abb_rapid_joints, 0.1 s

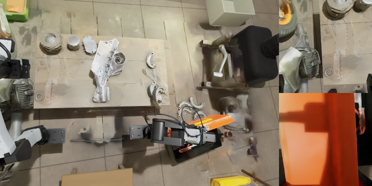R joints -99 72 34 -32 -7 -16, -18 -529 293, 7 -35 -94, -99 -15 -2, 57. L joints 12 78 99 -85 5 12, 275 321 563, 46 0 -89, -3 -100 -2, 97. Camera 28 21 1278, 19 -25 -95, -4 -97 24
T_ROB_R: MoveAbsJ [-99.1,72.4,33.7,-31.8,-7.1,-16.3], vmax, fine, tool0;
T_ROB_R: g_MoveTo 57.1;
T_ROB_L: MoveAbsJ [11.8,77.5,99.3,-84.8,5.3,12.4], vmax, fine, tool0;
T_ROB_L: g_MoveTo 96.7;

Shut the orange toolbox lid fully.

T_ROB_R: MoveAbsJ [-120.4,92.7,49.7,-43.2,-29.6,-40.4], vmax, fine, tool0;
T_ROB_R: g_MoveTo 57.6;
